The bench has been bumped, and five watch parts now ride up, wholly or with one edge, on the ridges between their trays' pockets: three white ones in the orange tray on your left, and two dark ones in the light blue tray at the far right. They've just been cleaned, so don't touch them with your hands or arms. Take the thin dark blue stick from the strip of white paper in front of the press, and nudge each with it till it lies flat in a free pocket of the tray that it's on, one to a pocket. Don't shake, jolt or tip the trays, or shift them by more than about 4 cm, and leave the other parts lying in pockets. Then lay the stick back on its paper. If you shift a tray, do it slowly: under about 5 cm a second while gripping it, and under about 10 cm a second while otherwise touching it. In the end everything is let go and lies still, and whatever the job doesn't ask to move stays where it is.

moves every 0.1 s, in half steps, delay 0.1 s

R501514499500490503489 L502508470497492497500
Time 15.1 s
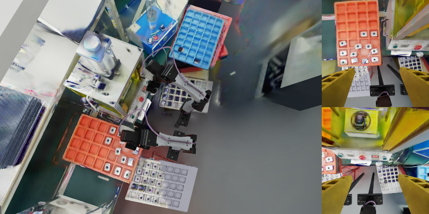C577 R480754351457589515531499595095 L454754270458589516532498595094

R504526496500480506489 L504516441497484494500
R503522494498480507493 L504514446497486494500
R499516493501474513488 L510516441497484494500
R493514493504468516488 L514516437497484491500
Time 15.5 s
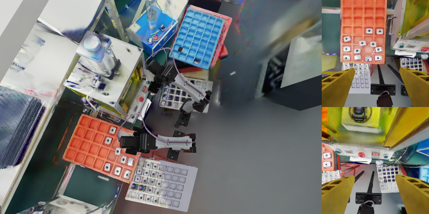C577 R481760351458590511526500597081 L454756263458590511524499597094

R495526491504464516493 L518520423499480490500
R492530491504462516488 L521518417499478490500
R487528493504458516488 L525522421502480487500
R487528493505458517493 L526524423505478487500
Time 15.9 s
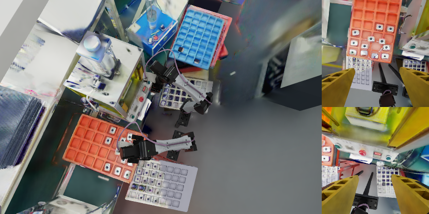C577 R482767351454589504510501599062 L455758247460591503508501600094

R487514493504466516500 L521522452506488489500
R489516491505466514488 L520520454509486489500
R487518493507464516488 L518518447510484490500
R490530493507462516494 L522520427512476489500
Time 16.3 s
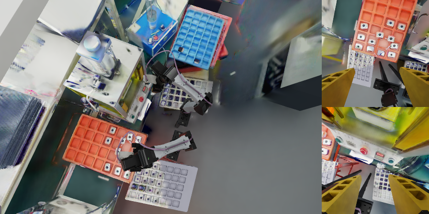C577 R482771351451587499497500600053 L457761238463593500498500600094

R492520491504470513500 L517514451509484492500
R489518491505468514488 L514508454510486496500
R487520493505466514488 L514502448510484499500
R490534493504462513493 L516502427513476499500
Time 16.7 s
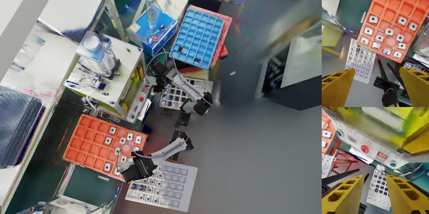C577 R482777351450586494483498599042 L459764227467594498485497599094

R492524491503470511500 L510500449510484499500
R490526493503468511488 L507500452511486503500
R490532493503466511488 L508498448513484505500
R492542491501462510494 L509498428514478506500
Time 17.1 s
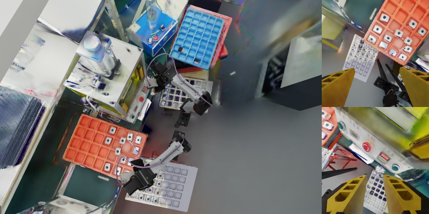C577 R482782351448585489470494595030 L461766216468595498473493596094

R493532490500470508500 L506498448510484505500
R492530488501468510488 L504502452511486506500
R493532487500466511488 L504498446510486507500
R495544486500464511493 L505498427512480510500
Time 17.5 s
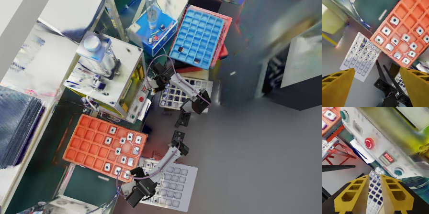C577 R481788351449584483457492590019 L463767205468595498461489592094

R496534487497472508500 L503498445510486507500
R495532486498470510500 L501502449510486510500
R493532487498468513500 L500500445508486512500
R498544483497464511500 L502500426510480513500
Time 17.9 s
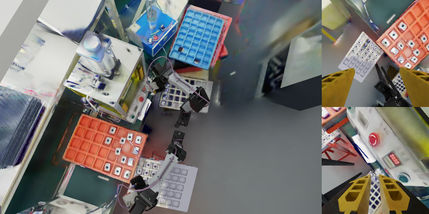C577 R481795350450584477445489583016 L464769195467594499452484586094

R501554477497460511500 L505508412510476513500
R498556474497456514500 L505512415511478514500
R498546474497460514500 L503508434511482514500
R494552470497460517500 L497498462507490513500
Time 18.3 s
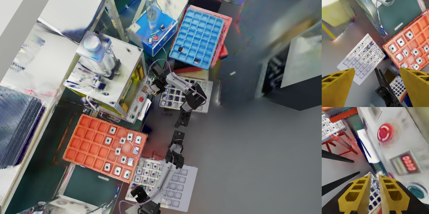C577 R482804348453583469431488571016 L466772181463593498443479579094

R492552466498462518500 L493492487504496510500
R493552463497462517500 L490488501503498509500
R487540463494472514500 L491488503504498507500
R480526464495480513500 L493488504503500506500
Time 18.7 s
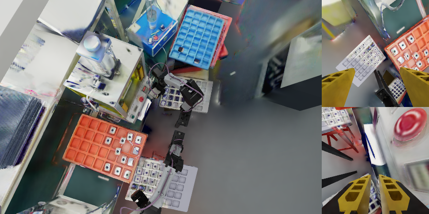C577 R482813346455581462421483559016 L466773177461592498441477577094

R478516465494486511500 L493488504503500506500
R481512468491492508500 L496492504
R485512473490494507500 L497498506
R489512471490496504500 L500500506
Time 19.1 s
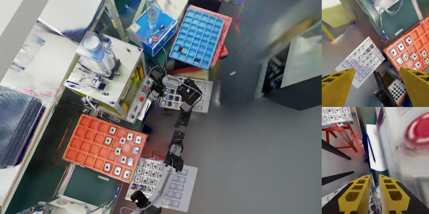C577 R479816343454580461418478552016 L465771177459591497441476577094

R491512470489498503500 L501502504
R491510470487498501500
R492510471487498501500
R496508476486500500500
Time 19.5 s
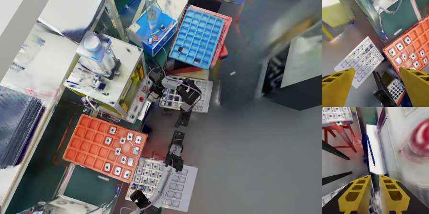C577 R477818342454579460417476550016 L465771177459591498441475577094

R501504477487500498500
R502500479487500498500
R502500479487500498500
R503500480487500498500
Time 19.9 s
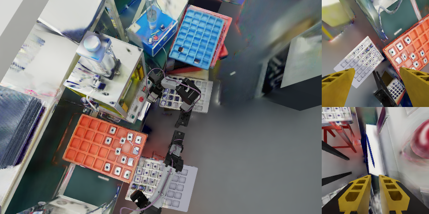C577 R476819341453579460417476550016 L465771177459591499441475577094

R503500480487500498500
R505500482487500498500
R506500483490500498500
R506500489493500498500
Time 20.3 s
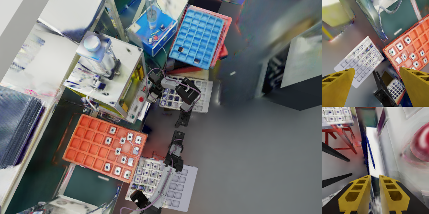C577 R476819340453578458417477551016 L465771177459591499441475577094

R504500493
hold
hold
hold
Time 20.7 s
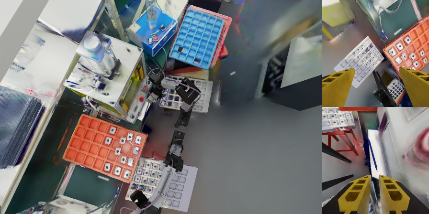C577 R477819339454577456417479551016 L465771177459591499441475577094

hold
R490508490500500497500
R481516482
R475520477499500496500
R475520485
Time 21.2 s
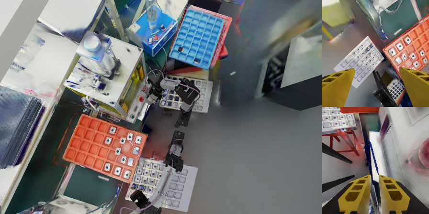C577 R476820336456577454416482550016 L465771177459591499441475577094

R476516495503506500500
R477512499504506502500
R480512499506504500500
R480512502506504500500
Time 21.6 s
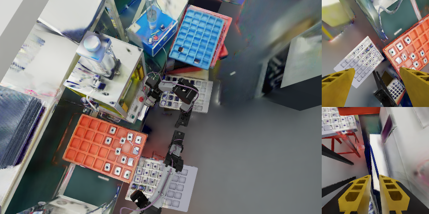C577 R473822332457576452416484551016 L465771177459591499441475577094

R486510505506504500500
R487512507506504500500
R487514507506502500500
R490512507506502500500
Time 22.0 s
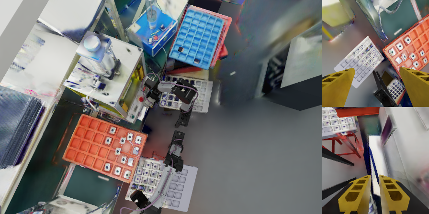C577 R472823331457576452416486552016 L465771177459591499441475577094

R493510510507502502500
R493504513507502502500
R493504513507502502500
R494504511507500502500
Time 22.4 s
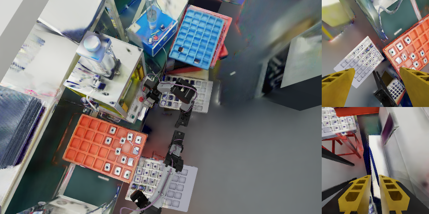C577 R471824330457576451416486552016 L465771177459591499441475577094

R493504513507500502500
R494504511507500502500
R495502510507500502500
R496500507506500500500
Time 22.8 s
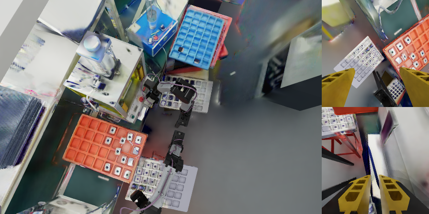C577 R471825331457577452416485552016 L465771177459591499441475577094

R497498506
R497498503
R497496503
R497496500
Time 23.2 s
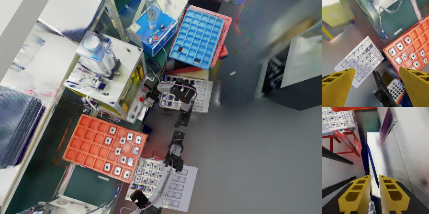C577 R471825332457578454416485552016 L465771177459591499441475577094

R497496500
R496496501
R497496500
hold
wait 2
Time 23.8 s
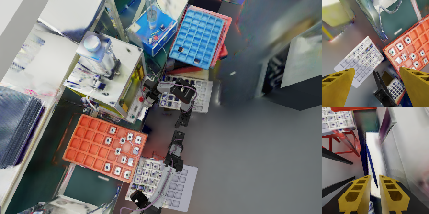C577 R470825332457578454416484552016 L465771177459591499441475577094

R500504500
R500512500
R500512500
R501516499
R504520499
R506522497
R507522496
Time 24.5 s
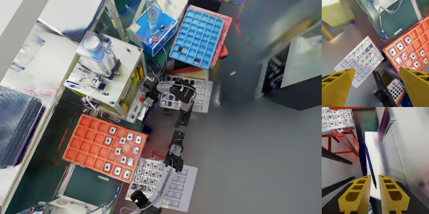C577 R470826332456578455416483552016 L465771177459591499441475577094

R509520495
R511518495
R513516493
R513516493
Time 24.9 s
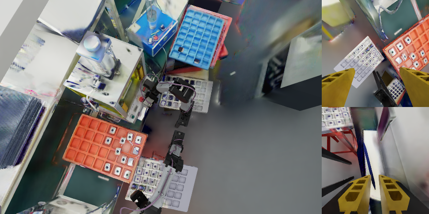C577 R469826333456578455416482552016 L465771177459591499441475577094

R513516493
R513516493
R513514493
R513514493
R507510496
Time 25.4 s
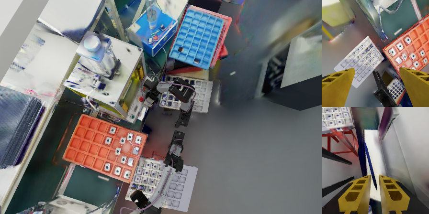C577 R470828332456577454416483552015 L465771177459591499441475577094

R504502499
R503502497
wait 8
R503502500500500500485
R503502500500500500485
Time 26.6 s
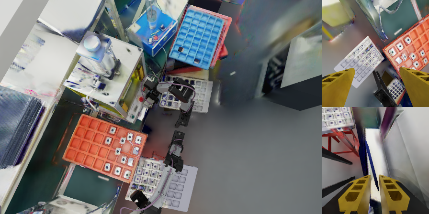C577 R470828332456577454416483552011 L465771177459591499441475577094

R503502500501500499494
R501502501501500499495
R501502501501500499495
hold
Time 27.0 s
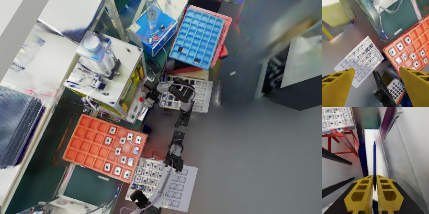C577 R470828332456577454416483552006 L465771177459591499441475577094

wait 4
R506472500
R513444499503500500495
R520410484508496500495
R518380469513490505495
R493380455522480509495
R475394447528476509495
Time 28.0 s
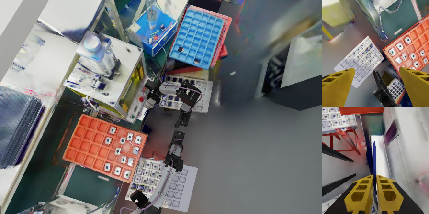C577 R474818329459581458414481548006 L465771177459591499441475577094

R461412441532474508495
R453420442535478508495
R444414443536478512495
R435408443538480517495
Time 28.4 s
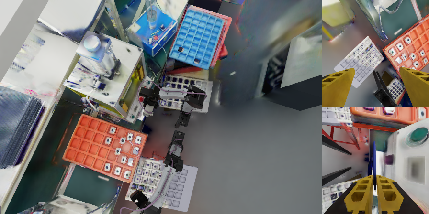C577 R469808317465587466407473526006 L465771177459591499441475577094

R435410446533482518495
R439422447531486515495
R447438456527490511495
R449444452525490509495
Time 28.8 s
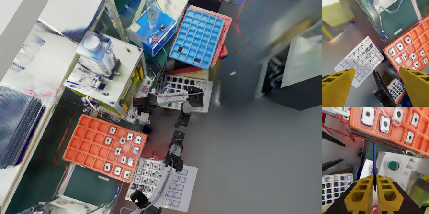C577 R460797307463590477407464505006 L465771177459591499441475577094

R448442448524488511495
R448442445522486512495
R449444441522486512495
R454448436524486511495
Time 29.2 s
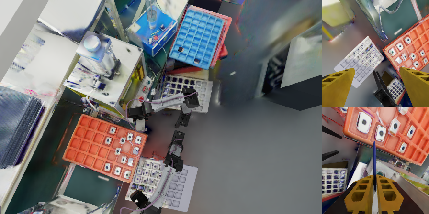C577 R454792297463592487408462490005 L465771177459591499441475577094

R454450436522486509495
R458454432522484509495
R462458431524484511495
R466462433522484509495
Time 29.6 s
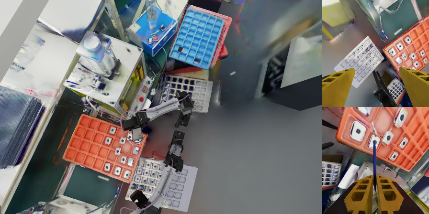C577 R447788286462592496411462475005 L465771177459591499441475577094

R469466427524482511495
R471470426525482509495
R475474430524482511495
R479478426525482509495
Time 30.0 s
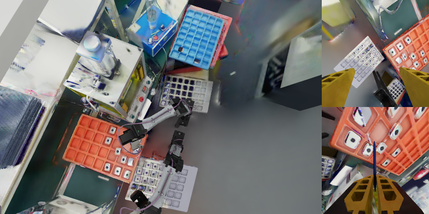C577 R443786272460591504416465460005 L465771177459591499441475577094

R485482426525480509495
R485482429524482511495
R492488428524480511495
R496492426525480509495
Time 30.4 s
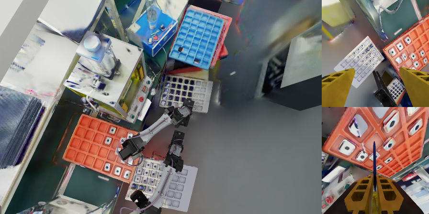C577 R442787259456589512422469446005 L465771177459591499441475577094

R496492429524482511495
R501500428524480511495
R506504437525482509495
R504504444522484509495
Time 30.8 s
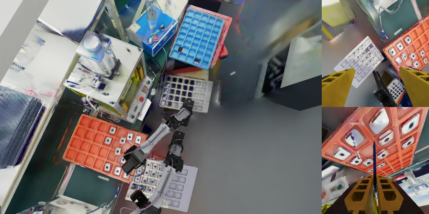C577 R442789246451585518430474433005 L465771177459591499441475577094

R503500456517488509495
R495504477513492505495
R488506490508496503495
R483506494
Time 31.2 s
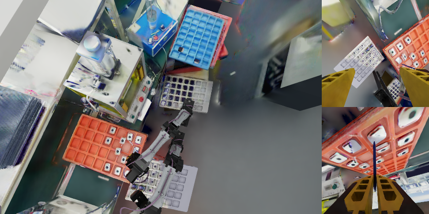C577 R444793238447582523436479426005 L465771177459591499441475577094

R485508495
R486506494500500500495
R485504493
R483508491
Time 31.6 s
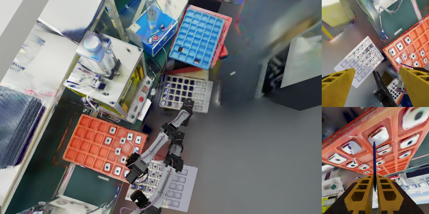C577 R443796238448582525436482425005 L465771177459591499441475577094

R486508494499500501495
R487502493
R487496493
R487494495
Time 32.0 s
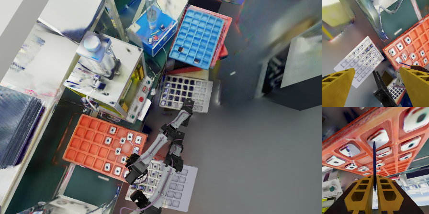C577 R442798237448582526436483425005 L465771177459591499441475577094

R489494497
R489494497
R490494495
R490494495
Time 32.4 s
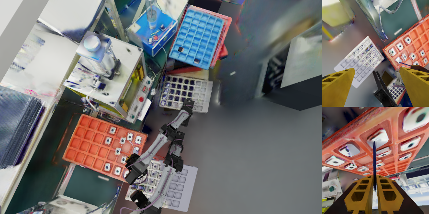C577 R442798237448581526436483425005 L465771177459591499441475577094

R493496498
R496496501
R496496501
R497496500
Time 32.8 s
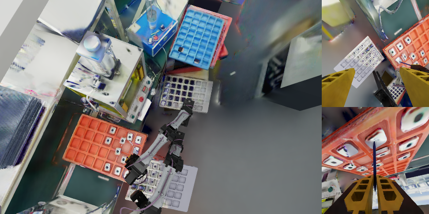C577 R441798236448581525437482425005 L465771177459591499441475577094

R499496499
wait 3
R499492496503500506495
R496484493505498511495
R483488497501502513495
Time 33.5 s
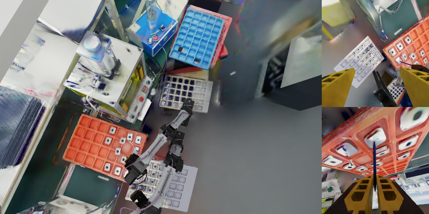C577 R441797236447581525437481425005 L465771177459591499441475577094

R473498506497504508495
R470502509494506506496
R469504513493508504495
R470506518493508501495
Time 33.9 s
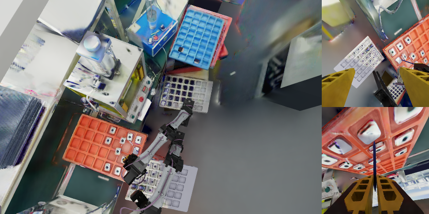C577 R438796237444579524436477426005 L465771177459591499441475577094

R474506513493506501495
R481508507492504500495
R486508502493502498495
R489510503492502497495
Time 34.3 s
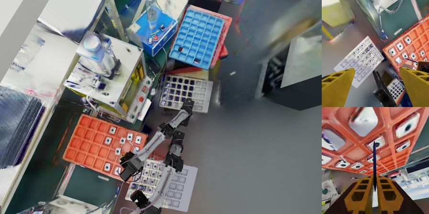C577 R433795240443579524434474430005 L465771177459591499441475577094

R489510505493502496495
R490510504494502497495
R493508501
R499508496
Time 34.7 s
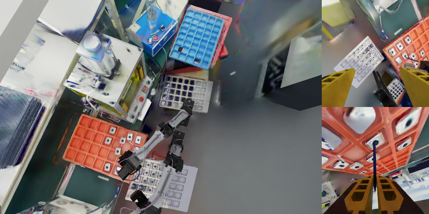C577 R431796241444580523432472432005 L465771177459591499441475577094

R502508493
R502508493
R502508496
R502508496
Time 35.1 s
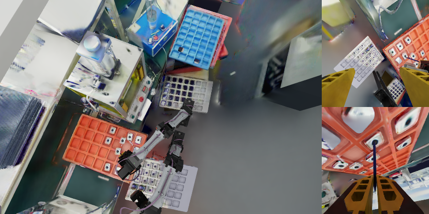C577 R431796241444580523432472432005 L465771177459591499441475577094

R502506496
R501506499
R501506499
R501504499
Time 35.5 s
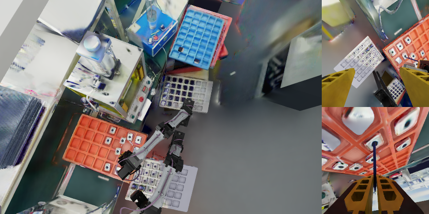C577 R431796241444580522432472432005 L465771177459591499441475577094

hold
hold
hold
hold
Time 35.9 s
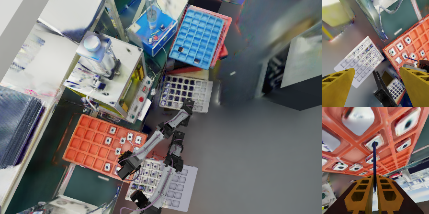C577 R431797241445580522432472432005 L465771177459591499441475577094

hold
R500480503497500503495
R501460504494500506495
R501440510495498510495
R502420514495496513495
R502426526505492511495
R498434532515490510495
R495450538524488511495
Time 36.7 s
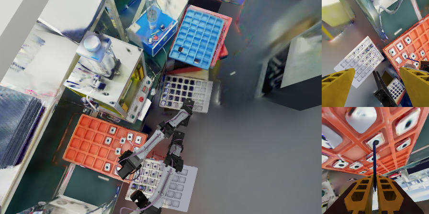C577 R431794241444580522435473429006 L465771177459591499441475577094

R493468542529488508495
R497466544532486508495
R497450541531486509495
R495440541528486509495
